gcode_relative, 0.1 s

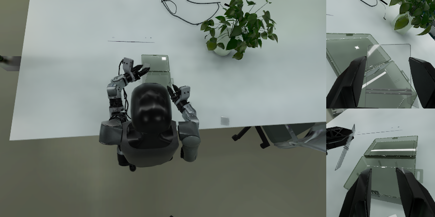R 252 -125 141, 88 40 -25, 33 -90 -28, 26. L 362 7 130, 62 -76 -18, -56 -59 58, 50. Camera -70 53 926, 25 -16 -95, -4 -99 16

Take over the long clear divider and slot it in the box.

T1 G91 G1 X0.0 Y-2.1 Z-0.2 A-0.2 B0.0 C0.0 S26.2
T2 G91 G1 X1.1 Y3.6 Z-0.9 A0.6 B-0.2 C0.1 S8.3
